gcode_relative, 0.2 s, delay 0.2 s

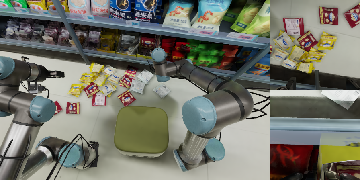R 668 -165 230, 68 -17 -71, 24 97 0, 12. L 378 447 416, 48 1 -87, 1 100 2, 88. Camera -39 23 1003, 46 0 -89, -4 -100 -2

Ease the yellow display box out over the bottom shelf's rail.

T1 G91 G1 X0.5 Y-0.1 Z0.3 A0.0 B0.0 C0.0 S2.6
